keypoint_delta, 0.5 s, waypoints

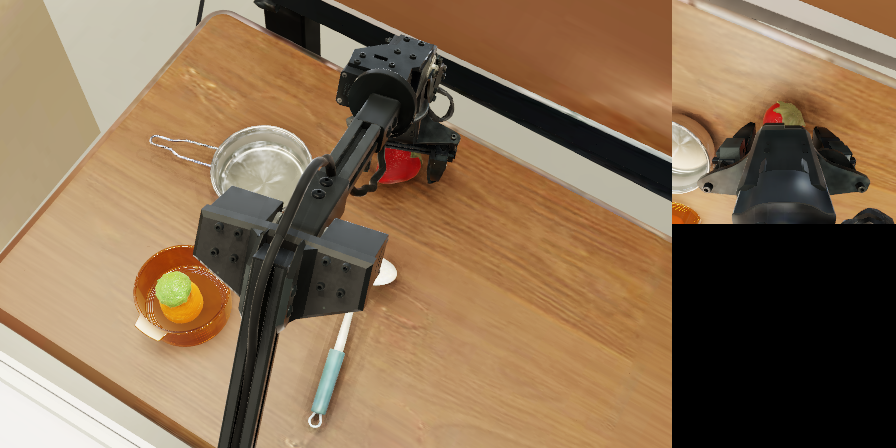R 59 820 465, 0 100 -1, 98 -1 -19, 56. Camera 857, 0 90 44, 100 0 0

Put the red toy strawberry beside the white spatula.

R500496501529500495471500507
